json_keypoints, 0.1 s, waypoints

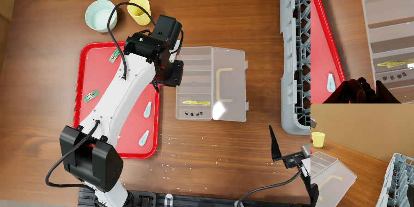R 237 -194 206, 94 34 -2, 34 -92 22, 94. L 369 114 126, 4 -5 -100, -14 -99 4, 30. Camera 149 3 869, 19 19 -96, 5 -98 -18
{"right": {"points": [123.9, -235.2, 207.8, 217.3, -142.0, 193.4, 255.8, -246.3, 218.2]}, "left": {"points": [363.7, 119.6, 245.8, 365.4, 89.7, 127.0, 372.6, 138.7, 125.1]}}

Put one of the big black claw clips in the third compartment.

{"right": {"points": [123.9, -235.3, 208.0, 217.4, -142.0, 193.6, 255.8, -246.5, 218.2]}, "left": {"points": [353.4, 95.2, 245.7, 359.0, 66.8, 126.9, 364.4, 113.0, 125.2]}}
